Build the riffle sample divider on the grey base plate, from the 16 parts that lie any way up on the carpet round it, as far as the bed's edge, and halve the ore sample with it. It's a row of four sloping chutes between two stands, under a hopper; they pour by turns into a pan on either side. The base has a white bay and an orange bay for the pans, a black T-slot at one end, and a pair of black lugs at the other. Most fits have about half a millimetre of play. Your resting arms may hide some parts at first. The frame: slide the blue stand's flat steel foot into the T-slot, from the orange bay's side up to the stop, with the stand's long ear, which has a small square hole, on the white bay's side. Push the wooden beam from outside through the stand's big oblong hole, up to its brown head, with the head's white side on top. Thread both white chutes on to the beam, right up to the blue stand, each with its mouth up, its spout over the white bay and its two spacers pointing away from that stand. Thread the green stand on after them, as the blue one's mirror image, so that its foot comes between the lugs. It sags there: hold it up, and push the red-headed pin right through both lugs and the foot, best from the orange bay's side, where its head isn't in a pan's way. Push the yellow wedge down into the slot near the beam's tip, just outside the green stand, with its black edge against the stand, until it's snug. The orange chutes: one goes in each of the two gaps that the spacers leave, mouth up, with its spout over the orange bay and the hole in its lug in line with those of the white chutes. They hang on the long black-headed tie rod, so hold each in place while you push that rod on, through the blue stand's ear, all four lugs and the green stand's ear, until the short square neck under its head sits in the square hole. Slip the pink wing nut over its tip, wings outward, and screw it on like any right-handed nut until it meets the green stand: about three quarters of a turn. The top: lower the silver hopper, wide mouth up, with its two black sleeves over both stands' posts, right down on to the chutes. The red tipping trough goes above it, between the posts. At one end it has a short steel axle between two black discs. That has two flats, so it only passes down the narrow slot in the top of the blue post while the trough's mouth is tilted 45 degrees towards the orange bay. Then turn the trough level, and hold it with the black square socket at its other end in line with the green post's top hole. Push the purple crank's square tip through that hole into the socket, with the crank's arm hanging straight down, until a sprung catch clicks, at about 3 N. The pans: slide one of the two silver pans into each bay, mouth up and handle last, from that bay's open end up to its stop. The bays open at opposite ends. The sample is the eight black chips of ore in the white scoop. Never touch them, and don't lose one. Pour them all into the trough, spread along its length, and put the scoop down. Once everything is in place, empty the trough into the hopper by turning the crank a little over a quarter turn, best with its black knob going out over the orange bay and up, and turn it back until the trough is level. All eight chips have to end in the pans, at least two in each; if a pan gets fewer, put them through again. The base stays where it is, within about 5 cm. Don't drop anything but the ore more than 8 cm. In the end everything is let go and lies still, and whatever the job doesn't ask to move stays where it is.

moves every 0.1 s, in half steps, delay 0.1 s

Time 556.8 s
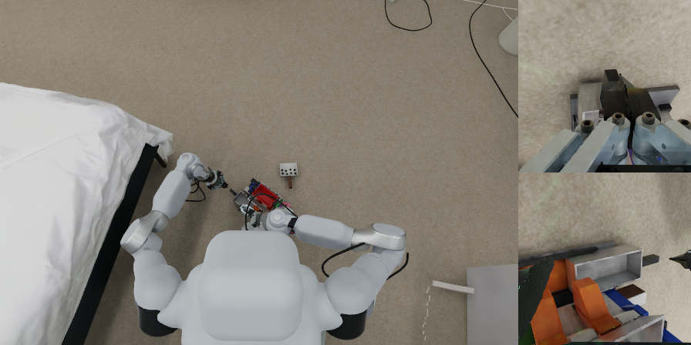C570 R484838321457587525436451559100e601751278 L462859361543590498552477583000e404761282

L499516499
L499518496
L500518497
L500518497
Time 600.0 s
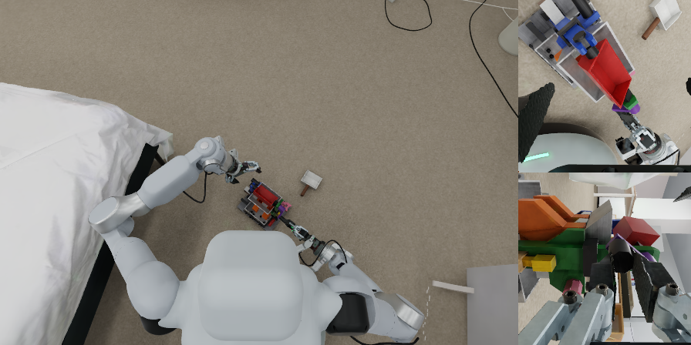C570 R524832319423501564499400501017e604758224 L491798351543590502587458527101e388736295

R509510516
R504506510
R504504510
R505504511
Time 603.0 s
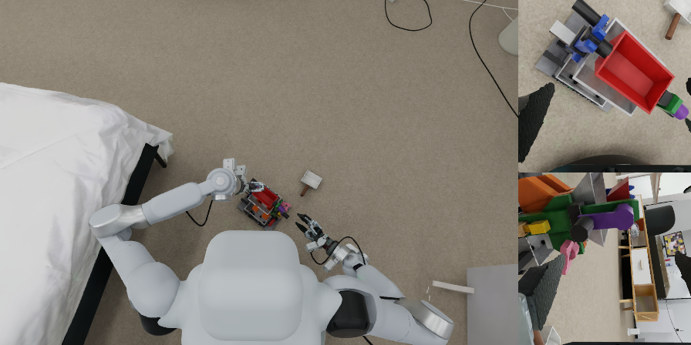C570 R537822320429519568503405530097e619739219 L493810341531592525595470491101e386740290

R481434518467508506500 L513536449525522512500
R482442522469508505500 L514536451525522512500
R481454526469508505500 L515536449524522511500
R481462532466508505500 L515536449524522511500
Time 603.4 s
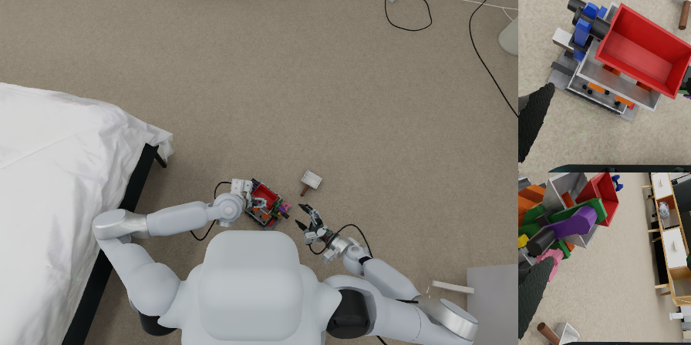C570 R535813324434534566509415553100e626727221 L495816334527588539595483472101e387743287

R481470538467508503500 L513538449524522513500
R482474548470508503500 L514538448524522513500
R479484550469508505500e491528514 L508524465513514507500
R480486555469510505500e484542518 L503512480
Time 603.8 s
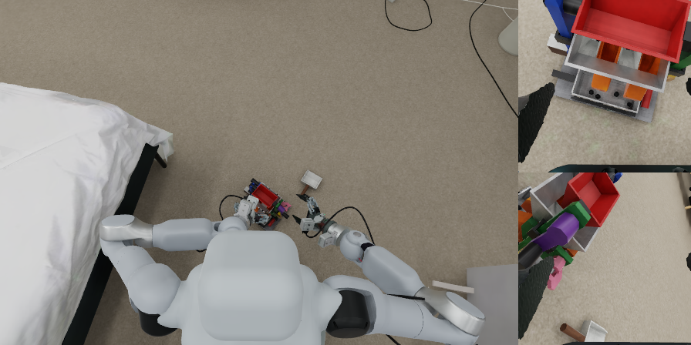C570 R532811332437550559514433573100e627727226 L497823326526583549591496458101e388746285

R482484556469510505500
R483484555469510505500
R484486553470510503500
R487492548470510503500
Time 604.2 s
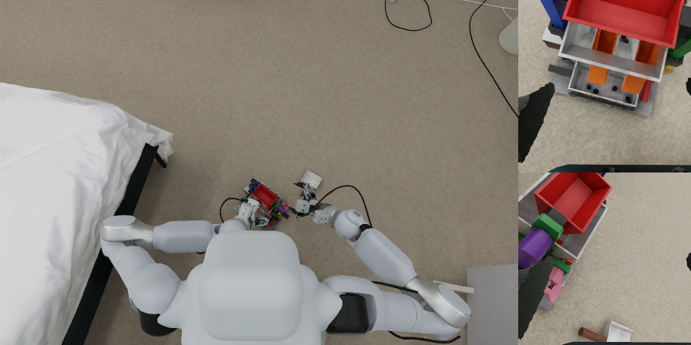C570 R529810341440563550522453586100e623736232 L497823326526583549591496458101e388746285

R489494541469510505500
R492494535469510505500
R495496524482506504500
R497496520480506502500
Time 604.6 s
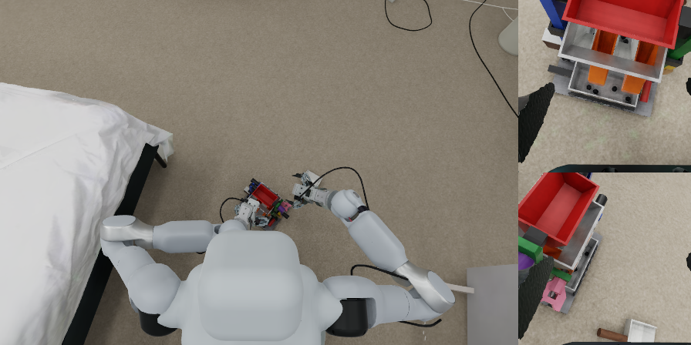C570 R527809348441570540529472591100e619743241 L497823326526583549591496458101e388746285

R495504513472508502500
R495494518483506502500
R497498514480506502500
R496502510470508503500
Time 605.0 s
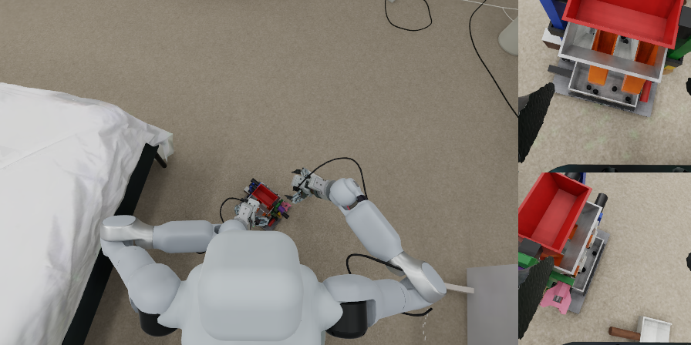C570 R527810349442576530534489594100e616746249 L497823326526583549591496458101e388746285

R497496514480506502500
R497498514480508502500
R496502510470510503500
R495498513480506502500
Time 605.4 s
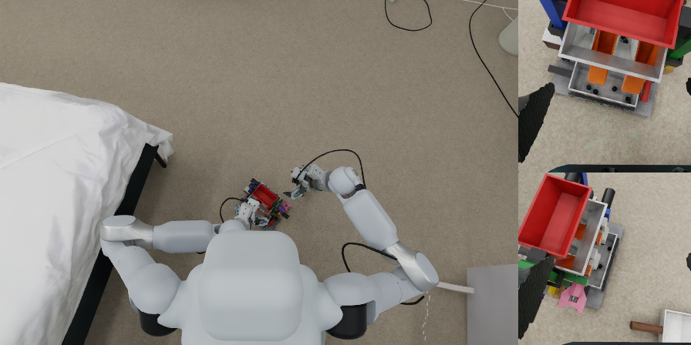C570 R526810351442579519539508592100e613748256 L497823326526583549591496458101e388746285

R501498510494502500500
hold
hold
hold
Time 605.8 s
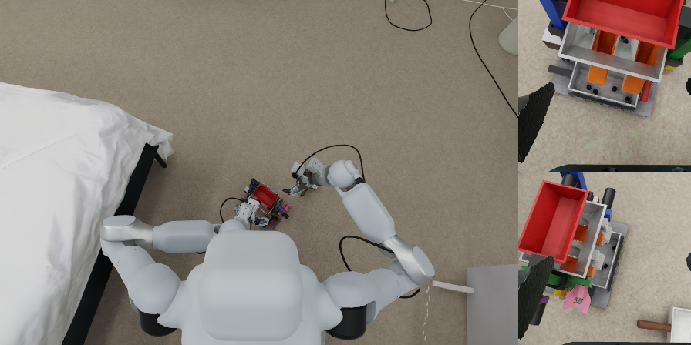C570 R526810352442580517540509591100e612748259 L497823326526583549591496458101e388746285

hold
hold
hold
hold
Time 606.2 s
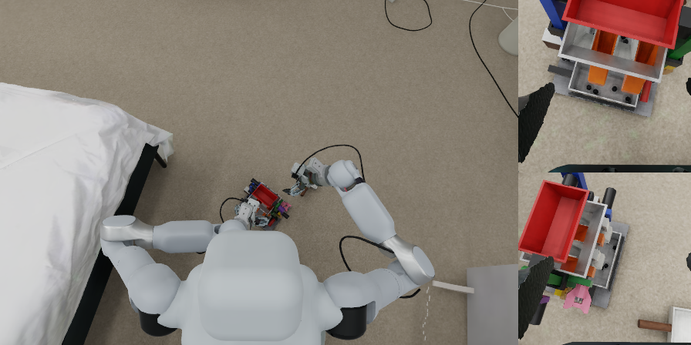C570 R526810352442580517540510591100e612748259 L497823326526583549591496458101e388746285

hold
hold
hold
hold
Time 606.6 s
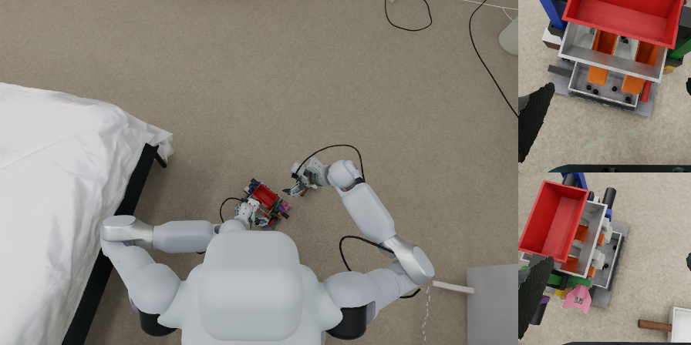C570 R526810352442580517540510591100e612748259 L497823326526583549591496458101e388746285

hold
hold
hold
hold
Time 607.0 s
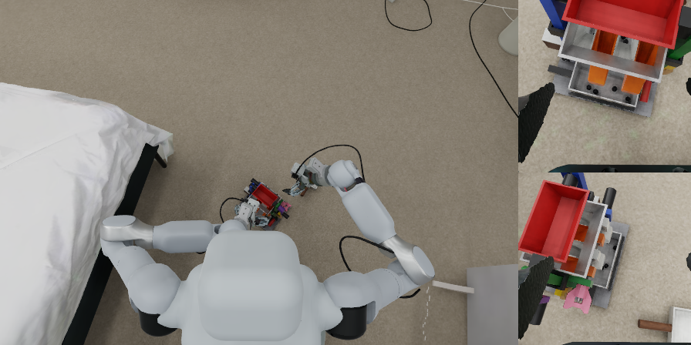C570 R526810352442580517540510591100e612748259 L497823326526583549591496458101e388746285

done
